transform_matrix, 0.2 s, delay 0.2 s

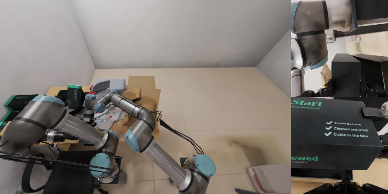R 279 524 51, -55 19 -81, -3 97 25, 0. L 205 536 109, 2 -99 -17, 15 17 -97, 49. Camera -120 53 987, 64 -1 -77, -1 -100 1
right matrix: -0.835 -0.031 -0.550 0.279 -0.163 0.967 0.194 0.524 0.526 0.251 -0.813 0.051; gripper: 0.000
left matrix: -0.989 0.149 0.022 0.205 0.004 0.170 -0.985 0.536 -0.151 -0.974 -0.169 0.109; gripper: 0.049

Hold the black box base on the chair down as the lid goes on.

right matrix: -0.832 -0.031 -0.553 0.277 -0.158 0.970 0.184 0.521 0.531 0.241 -0.812 0.045
left matrix: -0.989 0.147 0.023 0.204 0.002 0.166 -0.986 0.534 -0.149 -0.975 -0.164 0.095; gripper: 0.009
